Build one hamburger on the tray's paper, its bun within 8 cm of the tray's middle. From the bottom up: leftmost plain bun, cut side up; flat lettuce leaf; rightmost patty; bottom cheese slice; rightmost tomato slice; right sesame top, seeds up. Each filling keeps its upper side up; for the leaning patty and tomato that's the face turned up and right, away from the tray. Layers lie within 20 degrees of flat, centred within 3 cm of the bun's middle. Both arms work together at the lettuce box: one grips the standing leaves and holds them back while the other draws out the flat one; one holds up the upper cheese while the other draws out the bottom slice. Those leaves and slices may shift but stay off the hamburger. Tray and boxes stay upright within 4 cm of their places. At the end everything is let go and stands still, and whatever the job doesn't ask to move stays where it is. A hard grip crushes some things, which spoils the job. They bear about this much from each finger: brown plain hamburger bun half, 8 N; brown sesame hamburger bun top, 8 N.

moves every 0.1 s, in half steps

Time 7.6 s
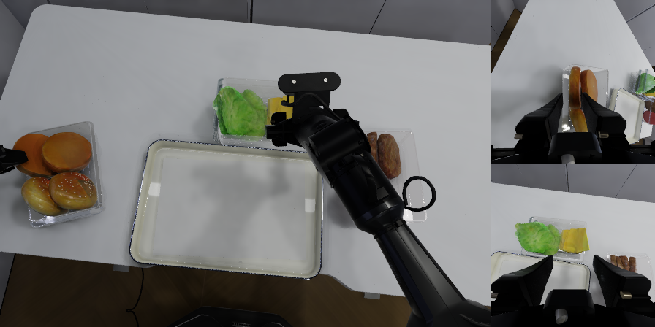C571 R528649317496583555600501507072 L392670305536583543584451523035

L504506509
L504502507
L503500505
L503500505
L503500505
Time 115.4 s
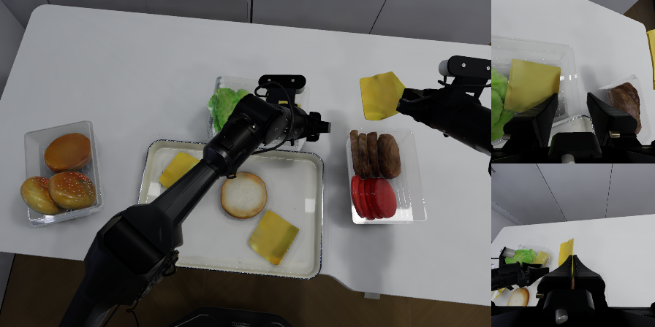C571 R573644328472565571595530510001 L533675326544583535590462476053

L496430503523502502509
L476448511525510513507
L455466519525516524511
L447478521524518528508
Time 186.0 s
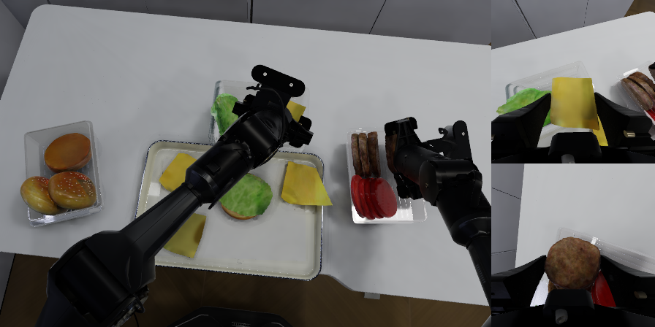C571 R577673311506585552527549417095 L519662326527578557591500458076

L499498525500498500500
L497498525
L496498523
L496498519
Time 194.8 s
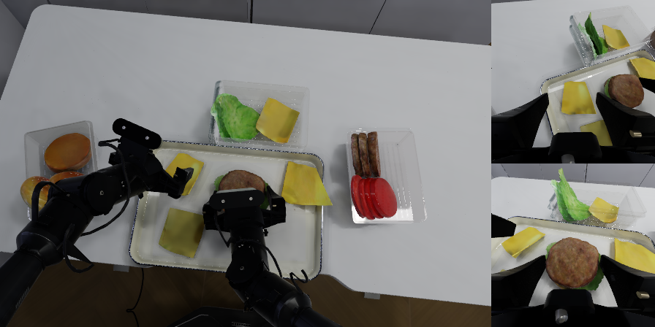C571 R501678292492564576599500511098 L466670304533580550590490457086

R512426489
R533428493490498500500
R557436499481494498500
R560450502479494498500
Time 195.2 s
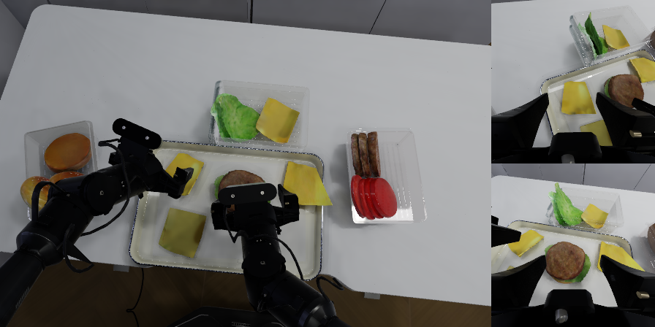C571 R507669290493569572599498512098 L466670304533580550590490457086

R565468507480492494500 L510514500500496498500
R569480511484492489500 L522530500499494496500
R572484514485492487500 L527540501499492496500
R570488515489492486500 L519540504500494498500
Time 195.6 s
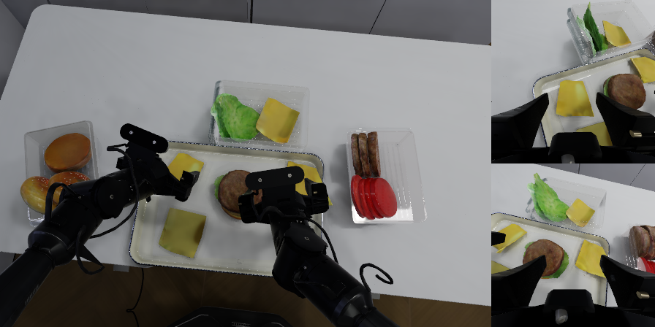C571 R519667292496577563598492516098 L469675303533581549590488458086

R564492512491494485500 L511534506
R555494511493496487500 L505528507
R546496507496498489500 L503524505
R540496506496498491500 L501520506
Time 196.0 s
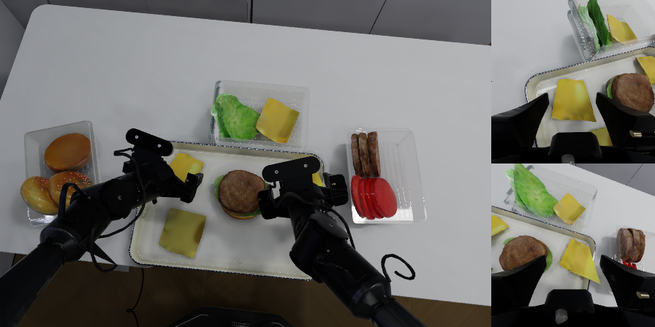C571 R528668294501580560597485519098 L470679303533581549591487460086

R531494504496498493500 L501516506
R527494503497500495500 L501514504
R519492502 L501510504
R511490502 L501514504
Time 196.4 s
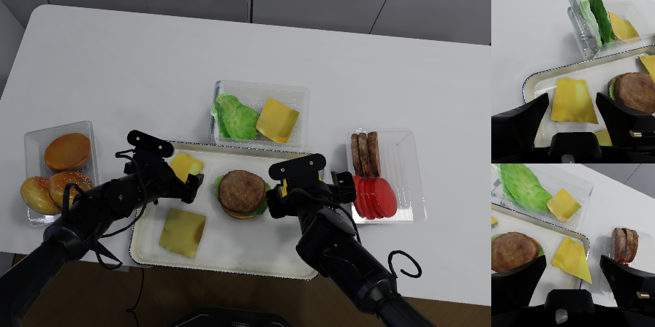C571 R531668294503581558596482520098 L470681304533580549591487460086

R506490501 L501518504
R504490501 L500520502
R504490501 L500520502
R504488501 L500514502
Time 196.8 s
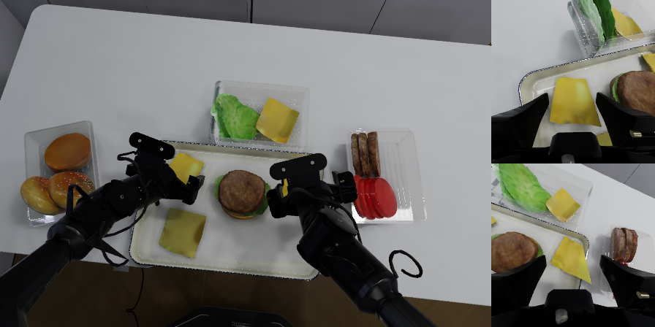C571 R532668295503581558596482520098 L470683304533580549591487460086

R502490500 L500510502
R502492500 L498506502
R500496500 L498504502
L498504502
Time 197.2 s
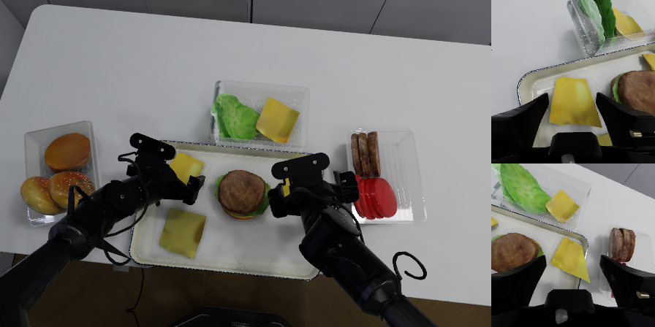C571 R532667294503581558597482519098 L470684304533580550591487460086

L498504502
L498504502
hold
hold
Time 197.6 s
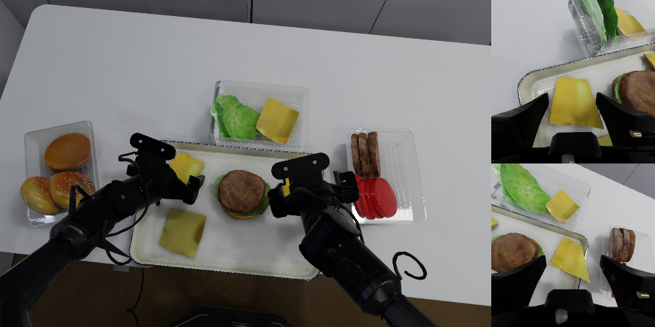C571 R532667294503581558597482519098 L470684304533580550591488460086

hold
hold
R498522502500498500500 L502500500500500500495
R498542502 L504500497500500500495
R498542500 L504500497500500500494
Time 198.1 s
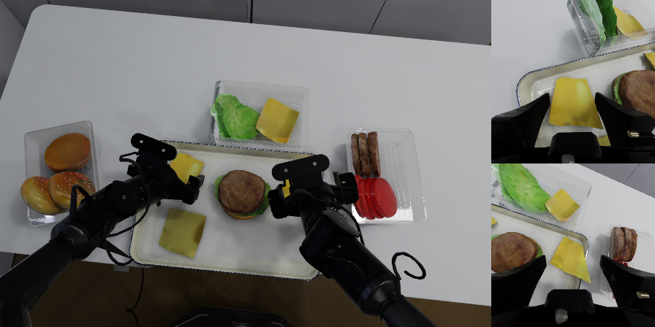C571 R532669294503581559597483519098 L470684304533580550591488460081

R498550502 L502500500500500500494
R496550503500496500500 L500498500500498500494
R496548503 L500498500500498498494
R496544501 L500498500500498498494
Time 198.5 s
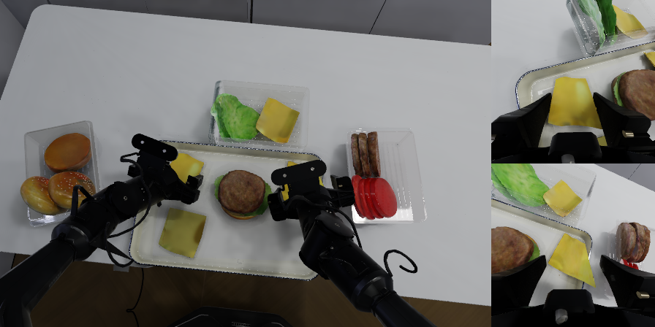C571 R532675295502580559596483520098 L470684304533580550591488460073

R496538501 L500498500500500500494
R496534501 L500498500500500500495
R496534501 L500498500500500500495
R498534498 L500498500500500498507
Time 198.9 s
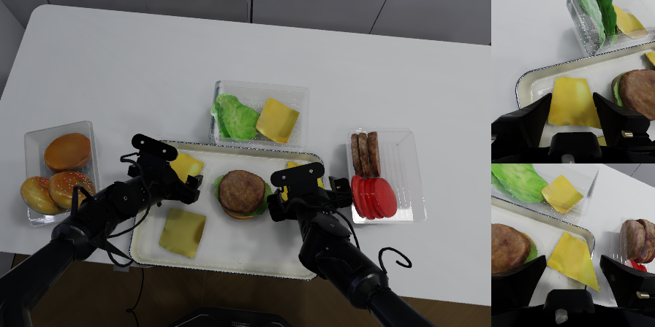C571 R532678295502580560596483520098 L470684304532580550591488460072

R498534498
R498530498
R497524496
R497518496
